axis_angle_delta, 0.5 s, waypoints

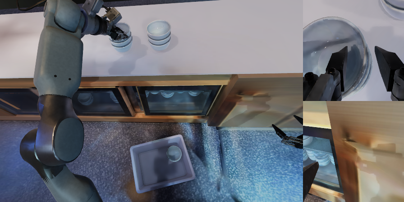R 419 -450 678, 89 38 -25, 39 -92 0, 101. L 751 213 861, 61 -34 -72, -68 -69 -25, 33. Camera 151 15 1329, 48 11 -87, 5 -99 -9

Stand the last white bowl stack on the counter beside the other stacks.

left position: -6.5 -1.1 0.8; rotation: 0.74 0.54 -0.39 3.0; gripper: 3.4
